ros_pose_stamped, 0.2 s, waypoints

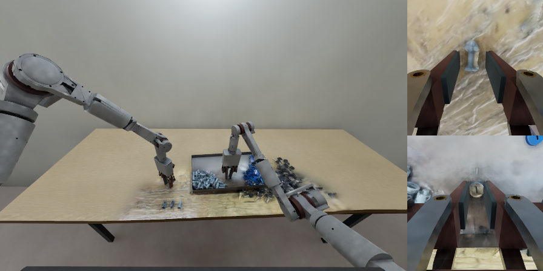R 611 -141 26, 0 0 -100, 8 -100 0, 16. L 563 190 23, 0 0 -100, -58 -82 0, 29. Base. Head 0 36. Camera 109 0 679, 81 0 -59, 0 -100 0
right_pose: {position: {x: 0.6114, y: -0.1408, z: 0.0260}, orientation: {x: 0.999, y: 0.039, z: 0.002, w: 0.002}}
right_gripper: {position: 0.0158}
left_pose: {position: {x: 0.5633, y: 0.1899, z: 0.0231}, orientation: {x: -0.953, y: 0.304, z: -0.001, w: 0.001}}
left_gripper: {position: 0.0295}
base: {forward: 0.0000, left: 0.0000, turn_left: 0.000}
head: {pan: 0.000, tilt: 0.629}

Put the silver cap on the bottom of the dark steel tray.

right_pose: {position: {x: 0.6101, y: -0.1385, z: 0.0237}, orientation: {x: 0.999, y: 0.040, z: 0.002, w: 0.000}}
right_gripper: {position: 0.0063}
left_pose: {position: {x: 0.5628, y: 0.1907, z: 0.0170}, orientation: {x: -0.953, y: 0.304, z: -0.001, w: 0.001}}
left_gripper: {position: 0.0285}
base: {forward: 0.0000, left: 0.0000, turn_left: 0.001}
head: {pan: 0.000, tilt: 0.627}
